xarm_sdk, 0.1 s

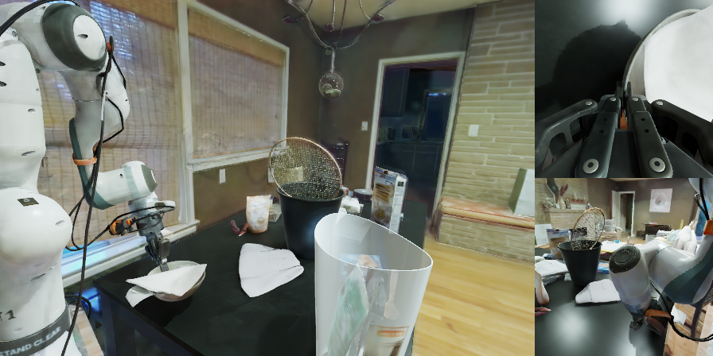R 310 141 91, 4 -46 -89, 8 -88 46, 6. Camera 9 -604 547, 70 68 -21, 70 -71 2
arm.set_servo_cartesian([310.0, 140.7, 91.4, 152.5, 0.2, 5.4])
arm.set_gripper_position(53)

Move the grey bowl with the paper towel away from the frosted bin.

arm.set_servo_cartesian([300.0, 175.7, 89.4, 152.2, 0.1, 4.9])
arm.set_gripper_position(0)
